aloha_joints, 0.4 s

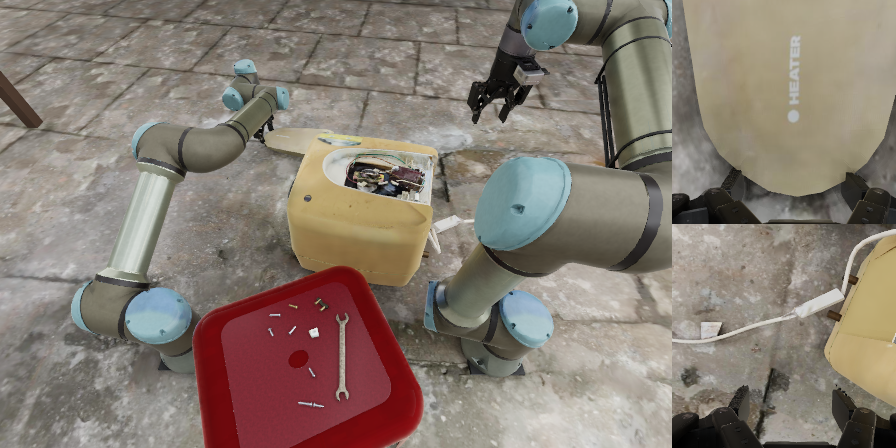R joints 76 -97 86 -79 -90 -23, 451 -377 399, -1 0 -100, -17 99 0, 70. L joints 78 -24 34 -103 -95 -84, 887 321 12, 2 -9 -100, -95 30 -5, 80. Camera -271 1 888, 61 1 -79, 1 -100 -1
[1.356, -0.426, 0.601, -1.795, -1.659, -1.464, 0.92, 1.327, -1.698, 1.492, -1.373, -1.576, -0.404, 0.80]

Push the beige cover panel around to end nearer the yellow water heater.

[1.335, -0.432, 0.608, -1.794, -1.687, -1.472, 0.92, 1.327, -1.698, 1.492, -1.373, -1.576, -0.404, 0.80]
